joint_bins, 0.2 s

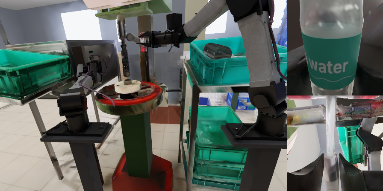R joints 38 109 80 28 -27 95, 373 120 301, 43 90 0, -8 3 -100, 25. L joints 17 176 148 48 -15 6, 714 583 119, 79 52 33, 56 -83 -1, 60. Camera -404 -5 277, 93 15 -34, 13 -99 -7

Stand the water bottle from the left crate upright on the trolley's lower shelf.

128 128 128 128 128 128 13 128 127 127 129 128 128 131
